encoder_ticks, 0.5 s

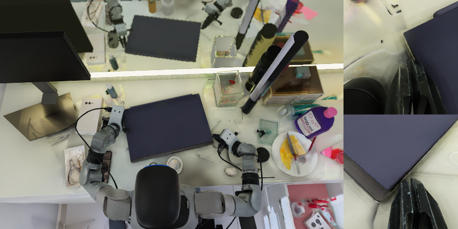R joints -1 -50 -5 6 27 6 58, 278 -218 12, 56 67 -49, 78 -62 3, 0. L joints -39 49 -13 -5 -59 70 15, 375 191 11, 68 -10 -73, -25 -96 -9, 0. Camera -11 -30 1036, 36 -1 -93, -3 -100 -1
2039,1482,1994,2113,2353,2119,2710,0,1599,2601,1898,1996,1373,2839,2223,0

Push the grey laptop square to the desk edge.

2127,1488,1985,2005,2374,2120,2704,0,1517,2588,1806,2086,1429,2775,2067,0
